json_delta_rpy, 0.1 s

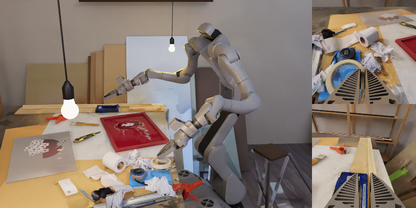R 593 -525 102, 84 -26 -47, -26 -96 7, 33. L 506 448 90, 69 -20 -70, -29 -96 -1, 11. Camera 982 1685 855, -32 -88 -34, -94 34 0

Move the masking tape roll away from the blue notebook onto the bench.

{"right": {"grip": 0.28}, "left": {"position": {"x": -6.2, "y": -12.1, "z": 0.1}, "rotation": {"roll": 0.2, "pitch": -0.1, "yaw": -0.5}, "grip": 0.04}}
